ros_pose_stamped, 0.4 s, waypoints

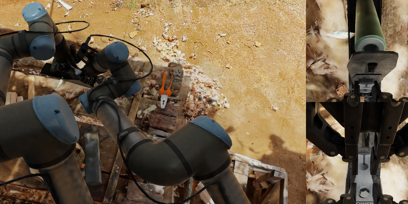R 665 404 61, 8 65 -76, 99 -12 1, 27. L 667 438 85, -2 -17 -99, 99 -11 0, 20. Camera 112 -22 1073, 43 9 -90, 20 -98 0
right_pose: {position: {x: 0.6652, y: 0.4044, z: 0.0610}, orientation: {x: -0.700, y: -0.624, z: -0.263, w: 0.228}}
right_gripper: {position: 0.0269}
left_pose: {position: {x: 0.6675, y: 0.4379, z: 0.0853}, orientation: {x: 0.741, y: 0.666, z: -0.065, w: 0.055}}
left_gripper: {position: 0.0203}

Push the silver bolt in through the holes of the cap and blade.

right_pose: {position: {x: 0.6629, y: 0.3973, z: 0.0661}, orientation: {x: -0.700, y: -0.625, z: -0.262, w: 0.227}}
right_gripper: {position: 0.0263}
left_pose: {position: {x: 0.6672, y: 0.4379, z: 0.0857}, orientation: {x: 0.742, y: 0.666, z: -0.062, w: 0.052}}
left_gripper: {position: 0.0101}
